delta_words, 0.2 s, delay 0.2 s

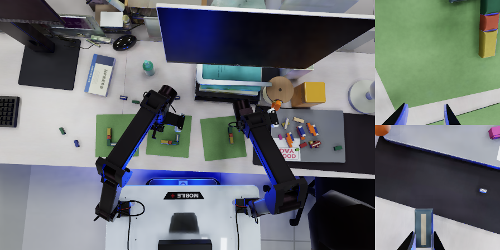R 315 905 92, 48 87 11, 23 -1 -97, 14. L -99 892 96, -8 99 -15, -22 -16 -96, 31. Camera 958, 3 100 9, 100 -3 0

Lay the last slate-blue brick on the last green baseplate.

R left 117 down 2 near 20 tipnear 1 cw 6 close 14 L left 33 up 3 away 26 tipaway 7 ccw 40 tipleft 7 open 1
